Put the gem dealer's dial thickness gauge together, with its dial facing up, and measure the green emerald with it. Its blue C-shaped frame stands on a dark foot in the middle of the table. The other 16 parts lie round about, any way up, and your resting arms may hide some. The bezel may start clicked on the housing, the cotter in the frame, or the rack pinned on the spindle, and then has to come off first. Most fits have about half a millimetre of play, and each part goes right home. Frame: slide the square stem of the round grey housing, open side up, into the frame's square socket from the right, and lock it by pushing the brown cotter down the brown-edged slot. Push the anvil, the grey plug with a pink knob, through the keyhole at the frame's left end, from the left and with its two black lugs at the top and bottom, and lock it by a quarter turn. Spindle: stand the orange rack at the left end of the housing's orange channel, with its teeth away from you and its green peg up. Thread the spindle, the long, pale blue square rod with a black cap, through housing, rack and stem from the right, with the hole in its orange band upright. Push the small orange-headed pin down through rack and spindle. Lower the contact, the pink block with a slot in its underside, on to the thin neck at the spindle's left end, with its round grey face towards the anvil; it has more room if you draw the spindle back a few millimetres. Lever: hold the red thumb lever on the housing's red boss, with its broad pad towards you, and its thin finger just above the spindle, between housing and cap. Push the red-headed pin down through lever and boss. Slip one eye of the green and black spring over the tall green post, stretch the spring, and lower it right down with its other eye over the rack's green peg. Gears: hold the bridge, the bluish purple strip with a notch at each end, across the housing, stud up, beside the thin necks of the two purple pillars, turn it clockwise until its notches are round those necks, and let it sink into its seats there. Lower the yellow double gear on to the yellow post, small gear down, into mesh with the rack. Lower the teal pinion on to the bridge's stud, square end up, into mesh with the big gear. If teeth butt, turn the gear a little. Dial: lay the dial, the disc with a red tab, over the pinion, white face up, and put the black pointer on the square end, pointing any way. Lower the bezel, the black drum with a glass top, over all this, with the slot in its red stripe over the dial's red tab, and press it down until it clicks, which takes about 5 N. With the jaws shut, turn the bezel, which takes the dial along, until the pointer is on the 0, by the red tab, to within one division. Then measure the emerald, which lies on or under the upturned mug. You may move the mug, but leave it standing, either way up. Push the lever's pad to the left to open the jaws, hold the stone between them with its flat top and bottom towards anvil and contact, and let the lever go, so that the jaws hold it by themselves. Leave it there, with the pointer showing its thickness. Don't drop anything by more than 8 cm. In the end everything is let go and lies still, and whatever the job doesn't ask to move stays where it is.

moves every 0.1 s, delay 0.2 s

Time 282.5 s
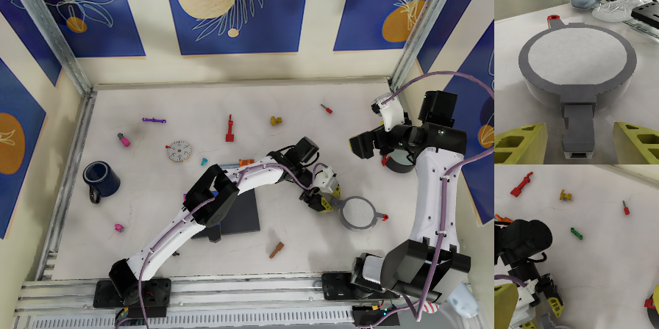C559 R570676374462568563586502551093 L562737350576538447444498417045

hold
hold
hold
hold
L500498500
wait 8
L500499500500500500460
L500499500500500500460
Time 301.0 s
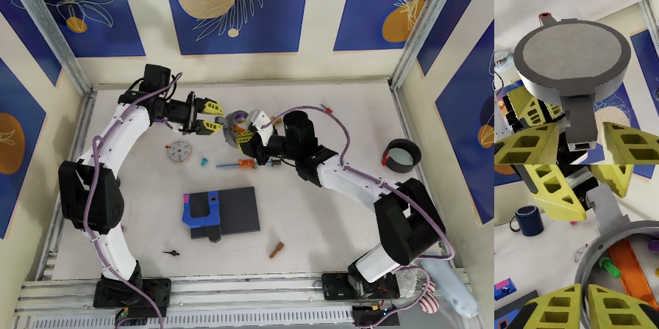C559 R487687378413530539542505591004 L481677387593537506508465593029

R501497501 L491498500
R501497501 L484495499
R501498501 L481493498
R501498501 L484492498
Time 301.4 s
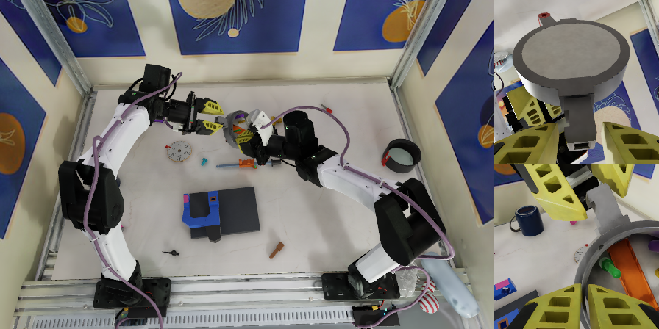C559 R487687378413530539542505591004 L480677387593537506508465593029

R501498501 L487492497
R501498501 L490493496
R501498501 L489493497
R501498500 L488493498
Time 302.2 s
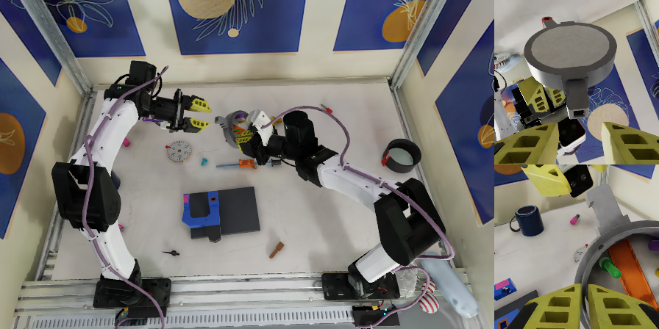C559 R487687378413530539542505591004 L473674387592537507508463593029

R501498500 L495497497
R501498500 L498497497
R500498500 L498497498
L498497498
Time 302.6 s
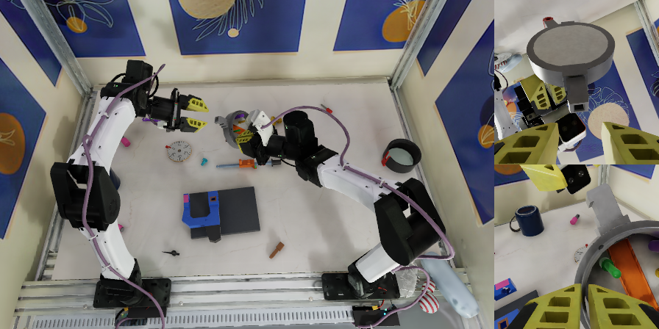C559 R487687378413530539542505591004 L471674387592537507508463592029

L498497498
R501498501 L498497499
R501498500 L498498500
hold
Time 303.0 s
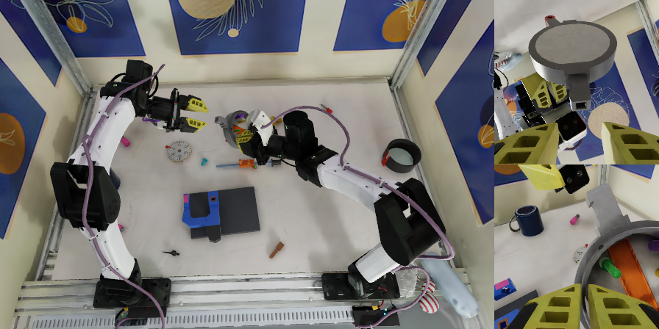C559 R487687378413530539542505591004 L471673387593537506508464593029

hold
hold
hold
hold
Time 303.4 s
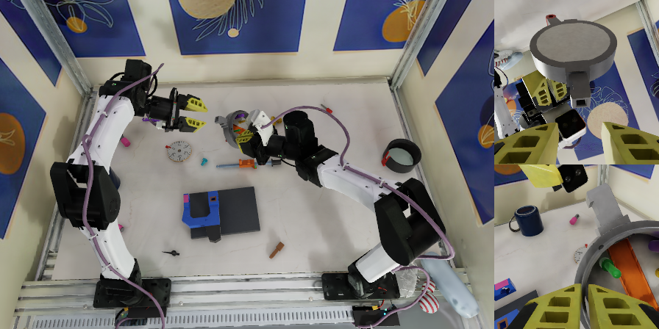C559 R487687378413530539542505591004 L471673386593537506508465593029

hold
hold
hold
hold
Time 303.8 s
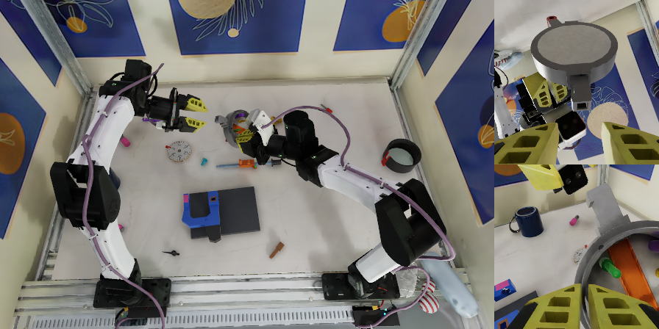C559 R487687378413529539542504591004 L471673386593537506508465593029

R502508490497500492497 L498502496507503501500
R503516481494499485497 L495505492515505502500
R505524472491499478497 L493508488521507503500
R504528467489497475497 L491510483524508504500
R505533465488497473497 L491505481528509505500
R509537465488498471497 L491500481531509505500
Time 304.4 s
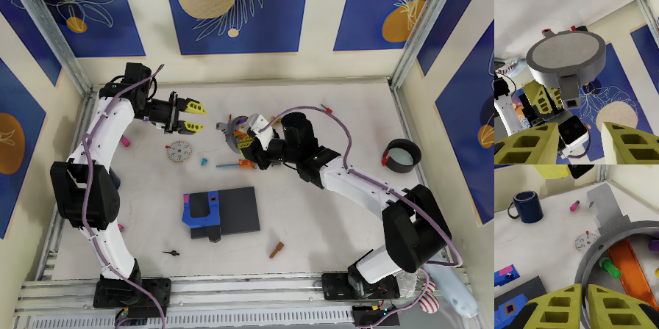C559 R488690373417540538543503590004 L469676385592538505513456589029

R511541464487499470497 L490501482533509505500
R512542463487498470497 L490505483533509506500
R513542464487499470497 L490508485533508507500
R514544465487499470497 L490508486533508507500
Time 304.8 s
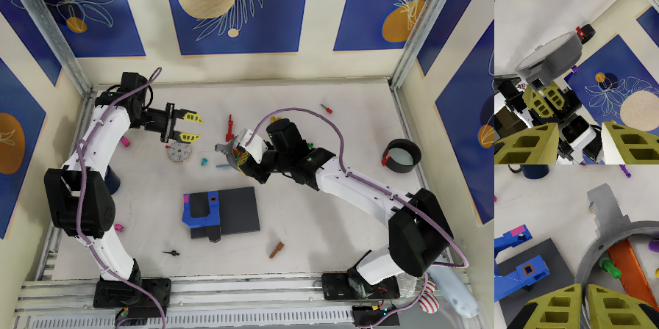C559 R489698363429563531541502591004 L467678380592538506521437575029

R515550465486499469497 L490508486533508507500
R516556466485499468497 L489507488534508507500
R515548474487500474497 L492505491527506506500
R515548480489501479497 L492506491527506506500
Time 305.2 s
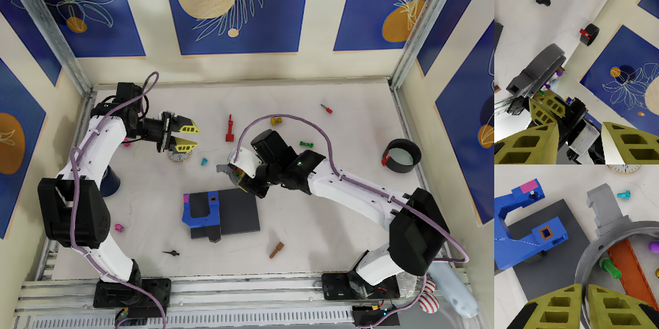C559 R490706354444579524539499592004 L465681375592539508529421555029

R513548485492502483497 L492508490528507506500
R510542488493502487497 L490510487530508507500
R510538487492501489497 L490510487532508507500
R509529490493501491497 L490510487533508507500
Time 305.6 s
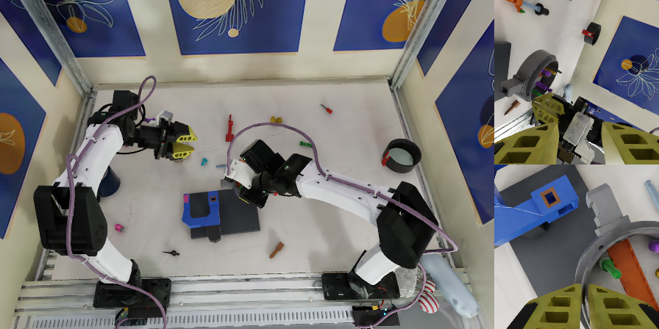C559 R492714350456587520538498593004 L463684372591540510534413535029

R507523492494502492497 L490511486534508507500
R507523492494502493497 L490511487534508507500
R507523492494501493497 L490511488534509508500
R506520492494501493497 L491512488534509508500
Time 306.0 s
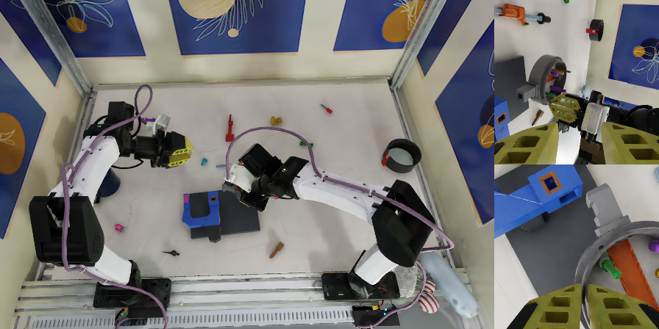C559 R493717349458589519538498593004 L460687368591540513539408509029

R506514493496501495497 L491513488534509507500
R505508494497500497497 L491514486534509507500
R505503495498500498497 L491512487534509507500
R504502497 L491511487534509507500
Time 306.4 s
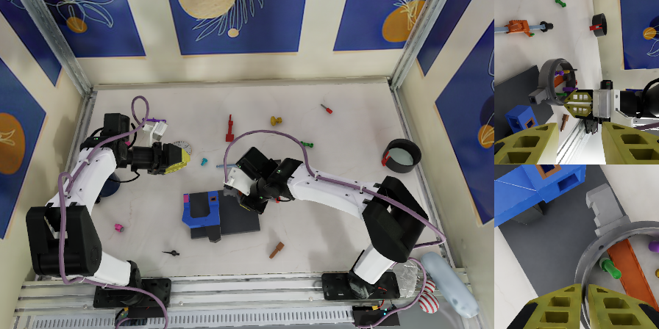C559 R493722348462591516539500592004 L458691364591540515542410485029

R503501497 L492511487534510506500
R503500498 L492512486534510506500
R502500499 L493513485533510505500
L493512485534511505500
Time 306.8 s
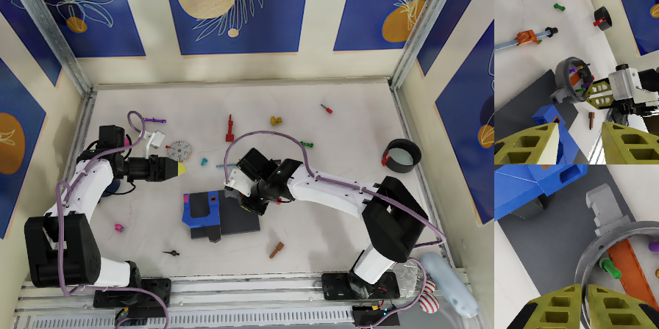C559 R494723347463592515539500592004 L454696360590540519544422455029

L494511485534511505500
L494511485534511505500
L494512483533511504500
L494512483533511504500
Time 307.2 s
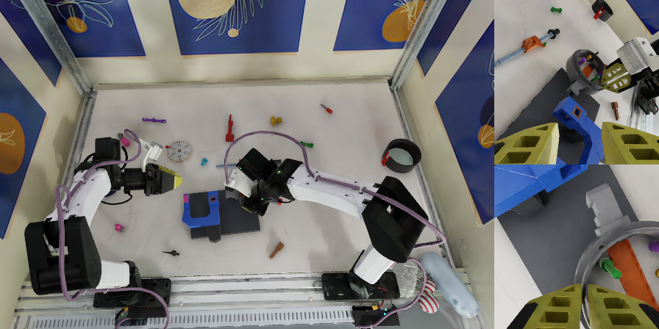C559 R494723347464592515539501592004 L451701356590539521543437435029

L495512483533511504500
L496512482531511504500
L497511483527510504500
L498510484523509503500
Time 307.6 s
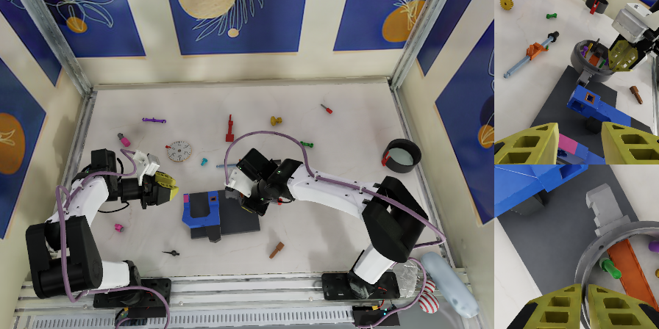C559 R494723347464592514539501592004 L448706353590536524537463415029

L501509485514506501500
L502510485509505500500
L502510485507505500500
L500510485508504500500
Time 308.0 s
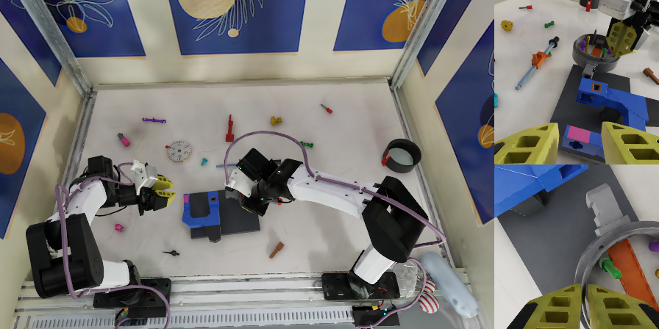C559 R494723347464592514539501592004 L446708351591534525532486406029

L500510484507504500500
L501510483507504500500
L503508485504504499500
L504507486501503498500
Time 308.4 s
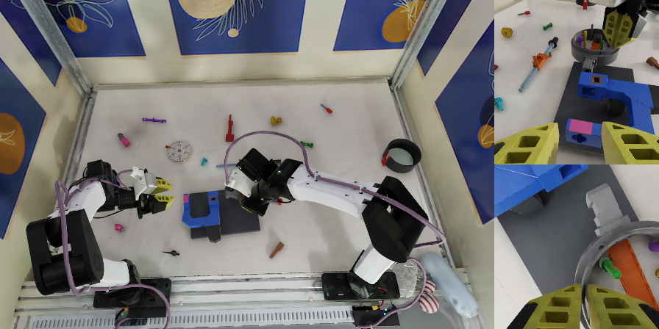C559 R494723347464592514539501592004 L445710350591533526529496404029

L504505487498501498500
L504503488497500497500
L504503488496500497500
L504502489496500497500
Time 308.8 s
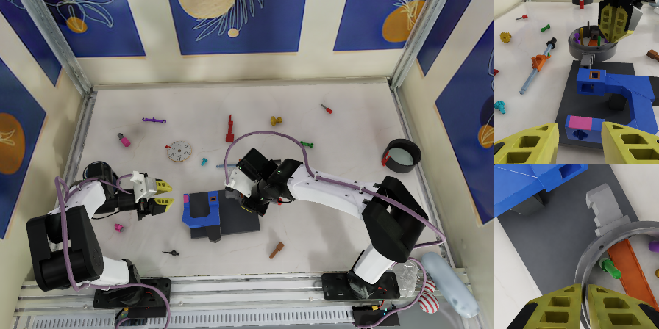C559 R494723347464592514539501592004 L445711349591533525526503403029

L503501491497500498500
L502500494
L501499497
L500498499
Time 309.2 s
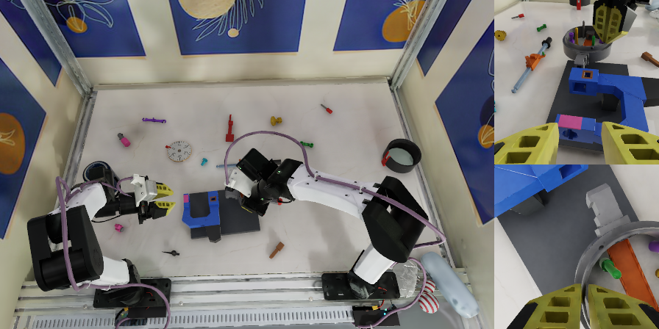C559 R494723347464592514539501592004 L446712347592532524525500403029

hold
hold
hold
hold
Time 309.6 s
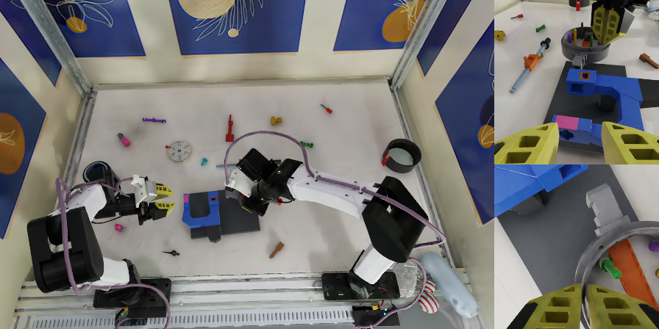C559 R494723347464592514539501592004 L446712346592531524526499403029

R497499497499496500497
R495498495499493500497
R493498494498490501497
R490497495498492501497
R487497497498494501497
R485497499499497501497
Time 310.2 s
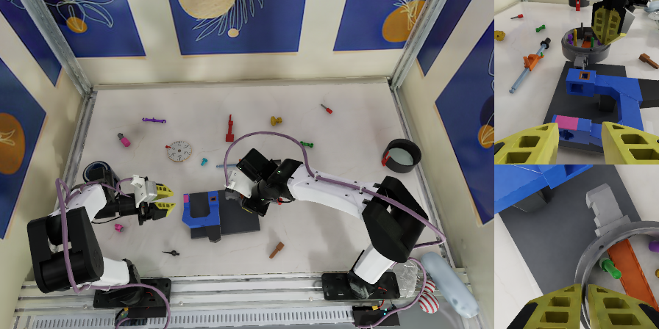C559 R495723346464592513535500594004 L446712346592531524526499403029

R485497500499497501497
R486499499499497501497
R489501499
R489501499
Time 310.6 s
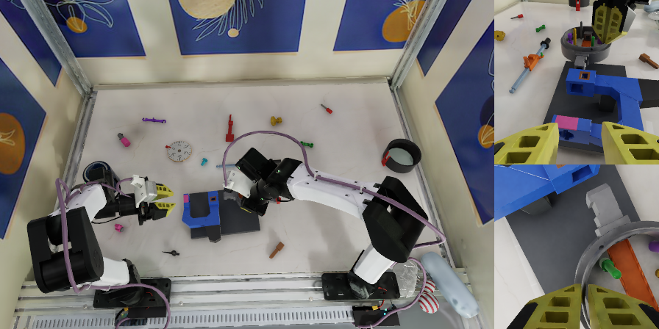C559 R493722346463592513534500594004 L446712346592531524526499403029

R489501499
R489501499
R491501498
R495500498
R497499499
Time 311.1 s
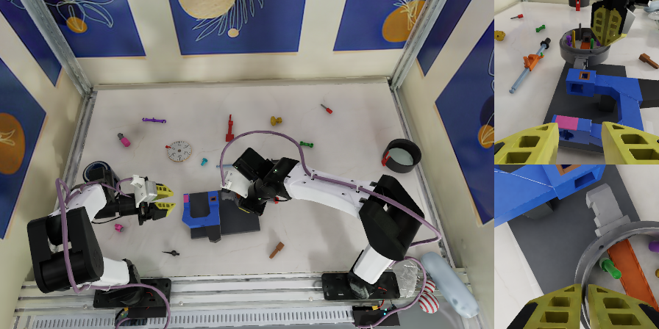C559 R492722346463592512533500594004 L446712346592531524526499403029

R498499500
hold
hold
hold
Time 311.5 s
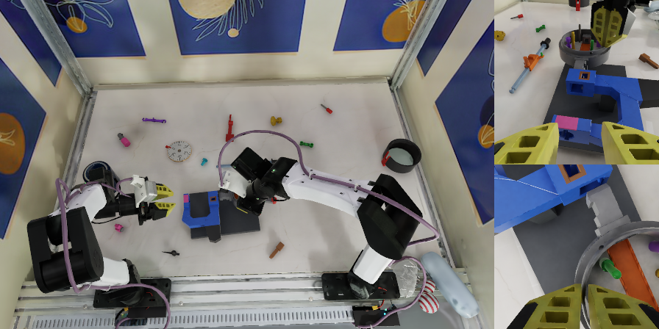C559 R491722346462592511532501595004 L446712346592531524526499403029

hold
R500501499
R498501500
R497501499
R496500499
R496499500
R495498500
R495499500
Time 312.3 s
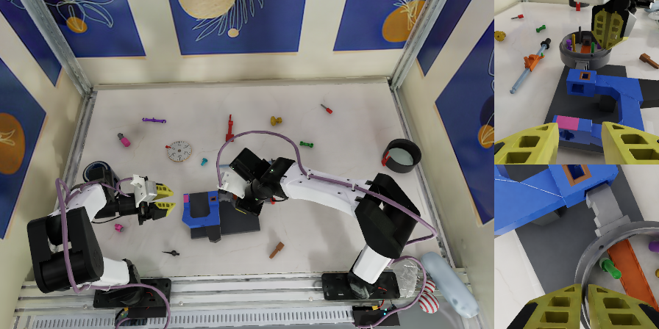C559 R490723345462592511531502595004 L446712346592531524526499403029

R494500500
R493500500
R493500500
R495501500
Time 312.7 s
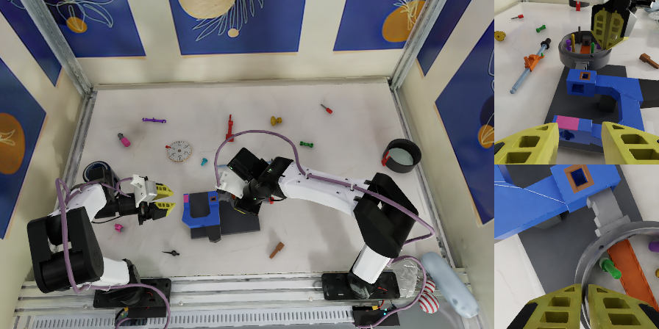C559 R489722345462592510530502595004 L446712346592531524526499403029

R497500500
hold
hold
R498501500
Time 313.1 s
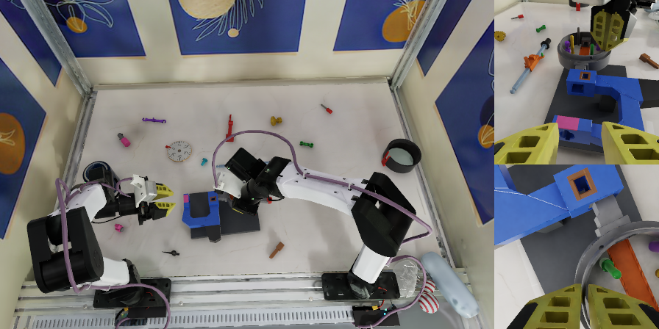C559 R487722345462592510530501596004 L446712346592531524526499403029

R496501500
R498501500
R500501501
R499501501
R496501500500502500497
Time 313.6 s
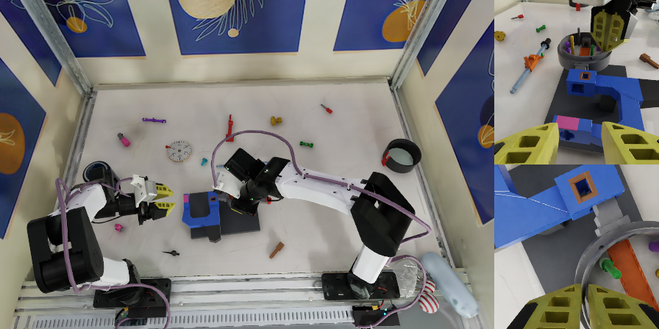C559 R487722345462592510530502595004 L446712346592531524526499403029

R494501500
R492501500
R493501500
R493501500
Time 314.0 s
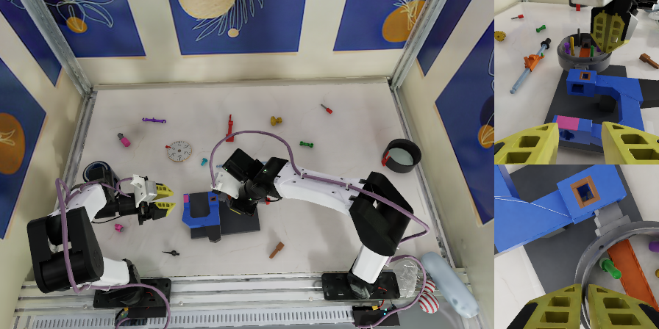C559 R486722345462592510531502595004 L446712346592531524526499403029

R493501500
R493500500
R495500500
R498500501
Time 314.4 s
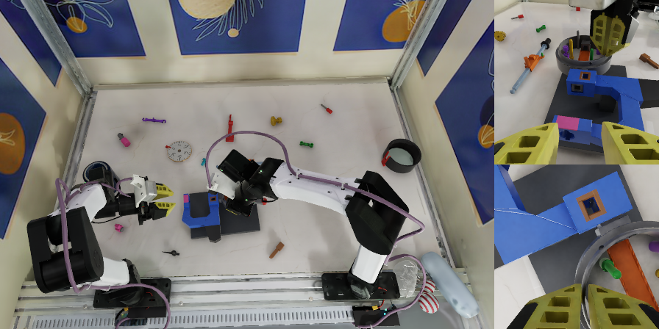C559 R483722345462592510531502595004 L446712346592531524526499403029

R498501501
R498501501
R498501501
R498501501
R498501501
R498501501
R498501501
R498501501
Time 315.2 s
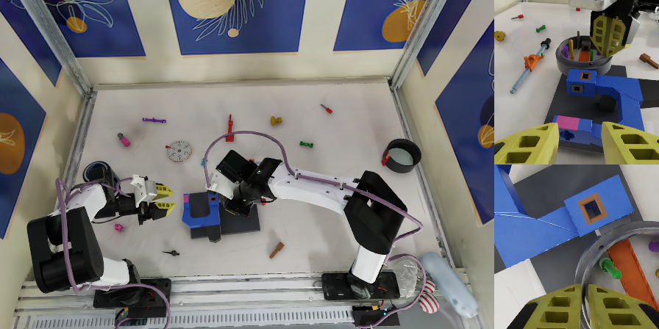C559 R483722345463592511532502595004 L446712346592531524526499403029

R498501501
R498501501
R498501501
R499500500
R501500500
hold
R500500500
R500500500500500500508
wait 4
R500500500500500500514
hold
R501500500500500500496
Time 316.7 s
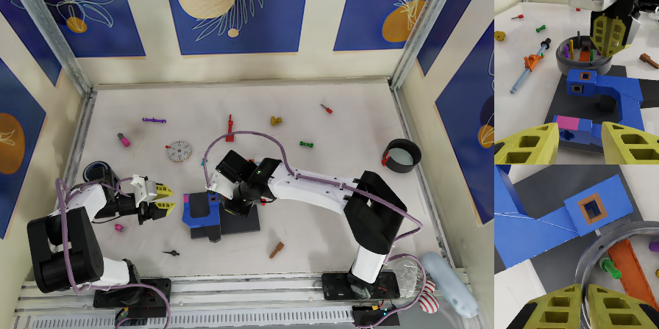C559 R483722344463592511532502595004 L446712346592531524526499403029

R504499501500500499490
R504500500
R503500497
R503499497
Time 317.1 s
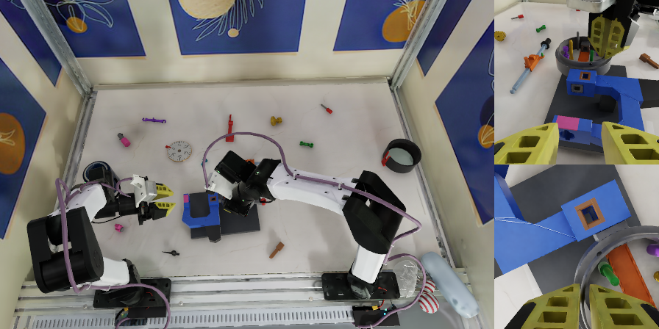C559 R482722345463592513532500595005 L446712346592531524526499403029

R503500497
R503500497
R503500497
R503500497
R503500497
R503500497
R502500497
R502500498
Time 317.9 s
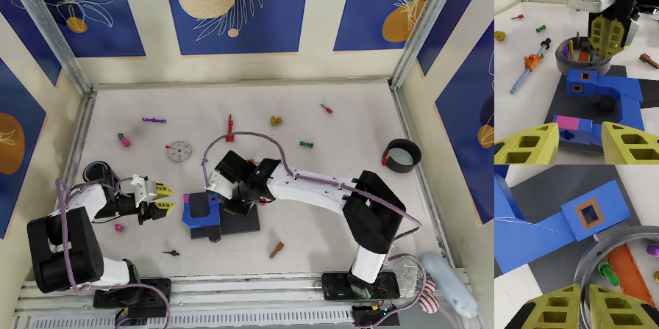C559 R482722345463592512532501595005 L446712346592531524526499403029

R501499498
R501499498
R501499498
R501499498
R501499498
R501499498
R501499498
hold
R501499498
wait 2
R501500499
R500500500
R500500500500500500508
R500501500500500500508
R499500503501501501505
R496499507503503502500
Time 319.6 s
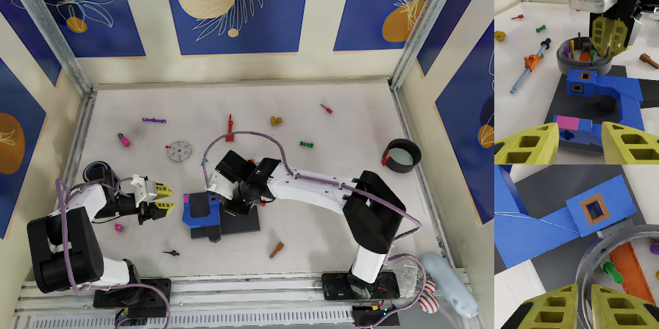C559 R483723344464593509531503595010 L446712346592531524526499403029

R495498508503503503500
R496498508503503502500
R496492507503503502500
R496485507503503502500
R496472507503503502500
R497460507503503502500
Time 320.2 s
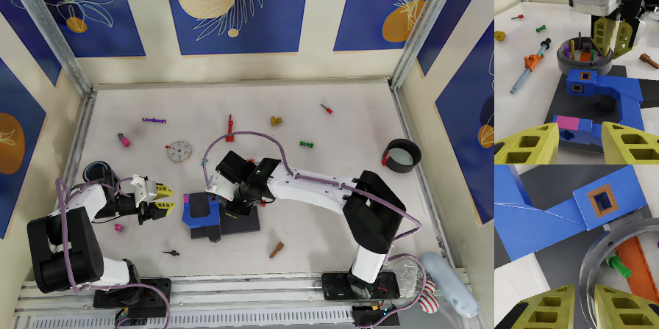C559 R483723343464593508530503595012 L446712346592531524526499403029

R499467505503503501500
R502481503502503500500
R505496501500503498500
R504501501500503498500
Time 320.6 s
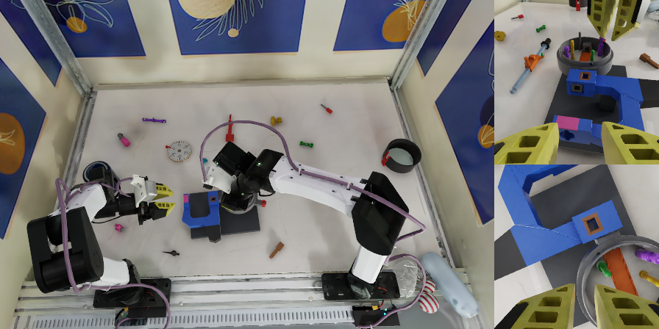C559 R481714345461592510530502596012 L446712346592531524526499403029

R502500503501503498500
R501500504
R501499504
R500499504
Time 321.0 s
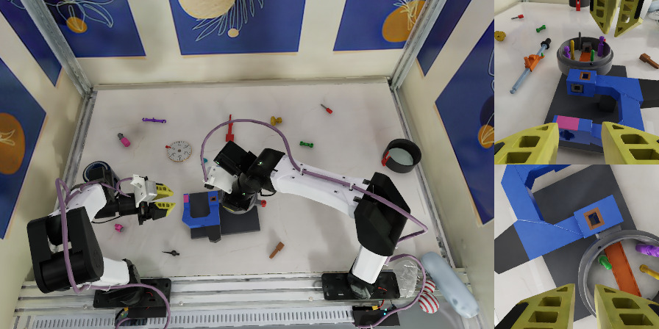C559 R482713344462592509530503595012 L446712346592531524526499403029

R499499503
R499500503
hold
hold
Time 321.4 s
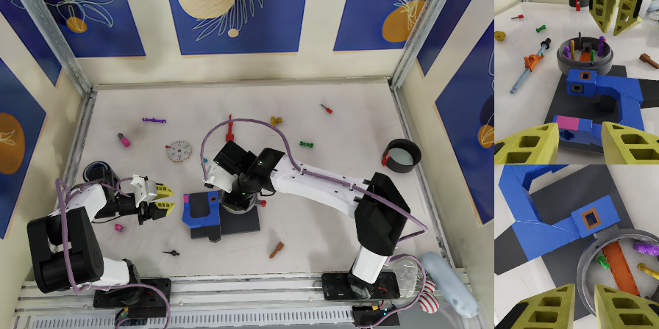C559 R482712344463592510532502595012 L446712346592531524526499403029

hold
hold
hold
R505502497496506500500
